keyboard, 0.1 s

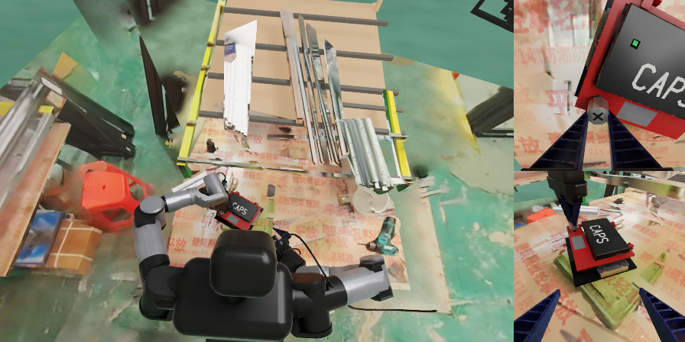R 60 1247 238, -59 43 68, 76 -1 66, 102. L -158 1287 370, 0 100 0, 99 0 -14, 26. Camera 1379, 1 91 42, 100 -1 0

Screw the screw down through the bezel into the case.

L> f1 w1 x2
